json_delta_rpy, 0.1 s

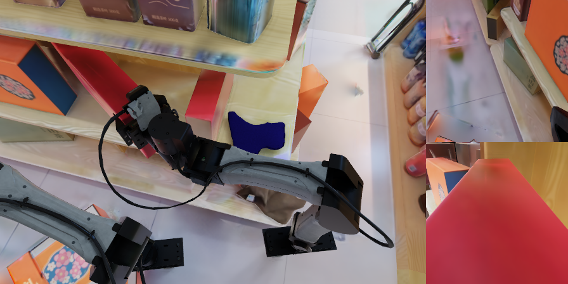R 288 189 606, 80 60 -7, 60 -80 2, 79. L 182 528 672, 48 73 -49, 83 -55 -1, 98. Camera -89 25 1103, 47 -3 -88, -10 -100 -2

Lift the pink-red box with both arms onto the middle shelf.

{"right": {"position": {"x": 7.9, "y": -1.2, "z": -10.3}, "rotation": {"roll": -0.4, "pitch": 0.0, "yaw": -0.8}, "grip": 0.40}}
